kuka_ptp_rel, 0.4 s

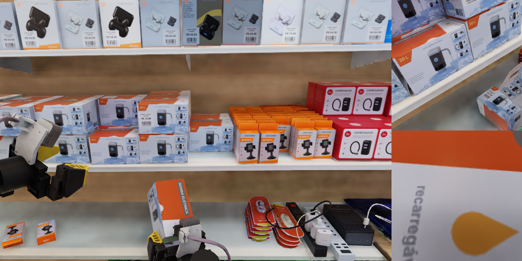R joints 34 22 4 30 9 5, 229 -103 152, 88 42 20, 45 -88 -12, 80. L joints -69 44 84 -48 -41 10, 167 104 380, 88 -45 -11, -47 -84 -27, 93. Camera -321 -173 577, 96 1 -26, 1 -100 0

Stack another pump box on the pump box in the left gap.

R: PTP_REL {A1 15.72, A2 14.98, A3 15.30, A4 11.66, A5 4.50, A6 -1.53}
R: GRIP(39.7)
L: PTP_REL {A1 -6.60, A2 -0.96, A3 -4.17, A4 5.70, A5 4.66, A6 -24.93}
L: GRIP(94.0)
